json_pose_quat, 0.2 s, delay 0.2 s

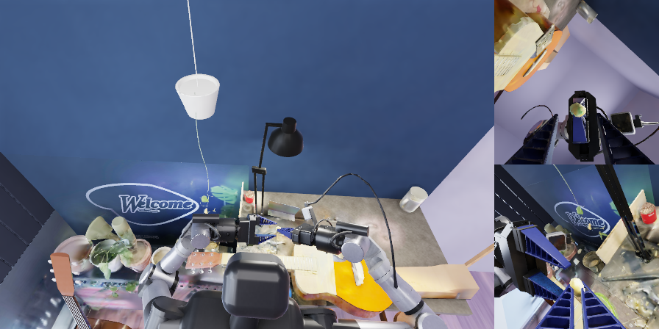R 353 -124 278, 43 82 -38, 61 -57 -55, 10. L 351 -101 279, 19 -97 -17, 67 0 74, 46. Camera -128 0 1157, 68 2 -73, 5 -100 3
{"right": {"position": [0.353, -0.124, 0.278], "rotation": [0.422, -0.811, -0.187, -0.360], "gripper": 0.010}, "left": {"position": [0.351, -0.101, 0.279], "rotation": [0.620, 0.689, 0.336, -0.167], "gripper": 0.046}}

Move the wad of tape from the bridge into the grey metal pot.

{"right": {"gripper": 0.000}, "left": {"position": [0.352, -0.112, 0.277], "rotation": [0.621, 0.689, 0.335, -0.168], "gripper": 0.045}}
